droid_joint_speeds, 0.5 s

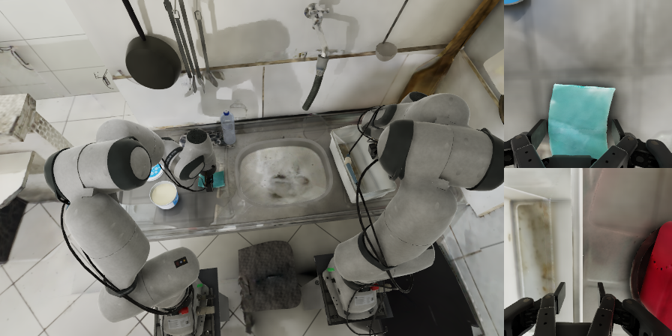R joints 3 11 -30 -139 9 148 -40, 434 -536 104, 0 0 -100, 8 -100 0, 47. L joints 21 27 -30 -140 40 158 -132, 450 186 2, 0 2 -100, 100 -4 0, 88. Camera -104 36 1135, 47 -3 -88, -11 -99 -2

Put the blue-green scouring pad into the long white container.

[-0.03, 0.00, 0.03, 0.01, -0.02, 0.00, 0.02, 1.00, 0.00, -0.08, -0.04, -0.02, -0.03, -0.03, 0.00, 0.62]
